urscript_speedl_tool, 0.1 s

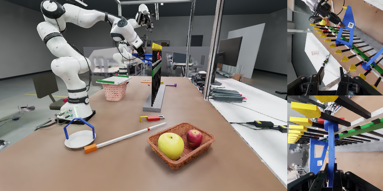R -1 33 1223, 40 58 71, -10 80 -59, 13. L 77 -199 1427, 28 71 -65, -28 71 65, 39. Camera 454, 0 32 95, 100 0 0

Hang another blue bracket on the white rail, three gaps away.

speedl(in_tool([0.000, -0.009, 0.001, -0.47, 0.01, -0.14]), a=5) # right
rq_move(254) # right
speedl(in_tool([0.000, 0.000, 0.000, 0.00, 0.00, 0.00]), a=5) # left
rq_move(140) # left
